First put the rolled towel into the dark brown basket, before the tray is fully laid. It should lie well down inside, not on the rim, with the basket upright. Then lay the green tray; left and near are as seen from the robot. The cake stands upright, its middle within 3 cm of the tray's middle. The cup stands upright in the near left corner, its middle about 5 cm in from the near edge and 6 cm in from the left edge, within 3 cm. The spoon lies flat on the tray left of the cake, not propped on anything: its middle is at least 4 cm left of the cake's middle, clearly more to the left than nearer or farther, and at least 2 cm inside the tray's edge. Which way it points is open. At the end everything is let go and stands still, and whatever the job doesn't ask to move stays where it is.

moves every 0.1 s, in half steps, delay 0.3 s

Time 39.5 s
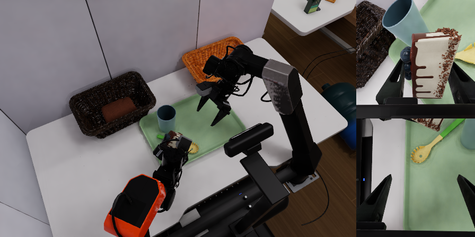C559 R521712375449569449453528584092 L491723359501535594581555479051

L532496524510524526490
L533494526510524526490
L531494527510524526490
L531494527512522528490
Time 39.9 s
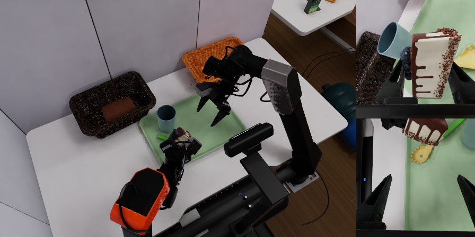C559 R521711375449569448453528584092 L497723363511531594563572469051

L529494526512522528490
L530496525511522526490
L519496517507512514490
L516498515507512512490
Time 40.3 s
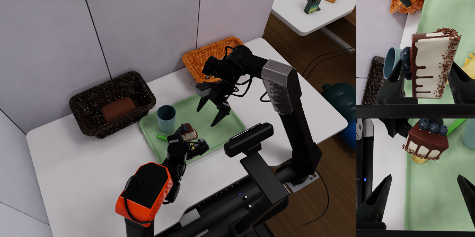C559 R521711375449569448453528584092 L503721368522527594540585466050

L516496515509514518490
L517494517508512516490
L510496511505508509490
L510498509505508507490
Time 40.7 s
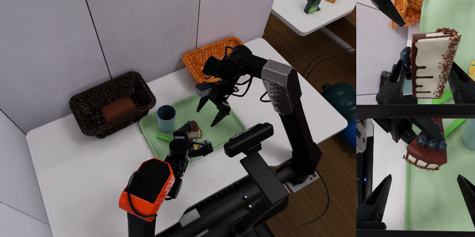C559 R521711374449569448453528584092 L507721370528526592525591467050

L510498511506508511490
L512494515509508512490
L514494514509510512490
L510496511505508509490
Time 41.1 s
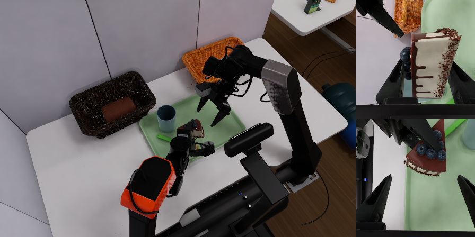C559 R521711374449569448453528584092 L509721372532525592516594469050

L505498507503504503490
L501498504
hold
hold
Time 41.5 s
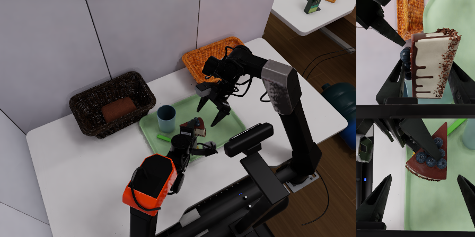C559 R521711374449569448453528584092 L511720374535524591509596472050

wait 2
R492516495496498501500
R481530490492498503500
R480538486493498498500
R484536485495498498500
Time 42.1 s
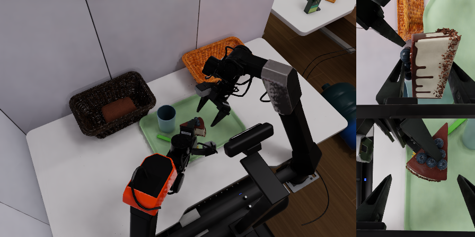C559 R520711374448568448452528583092 L511720374535523591509596472050

R486528486
R493516492
R494510494498500501500
R494510494
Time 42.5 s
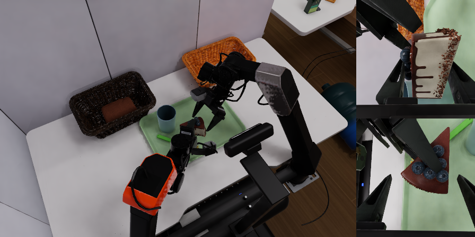C559 R517718372449566445452531582092 L511720374535523591509596472050

R495512491
R495510491
R493510492
R493510492
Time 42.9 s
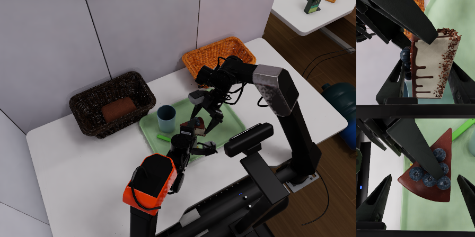C559 R515720370449565444452532581092 L511720374535523591509596472050

R496506495500500500460
R499502498500500500460
R501500502500500500460
R501500502500500500460
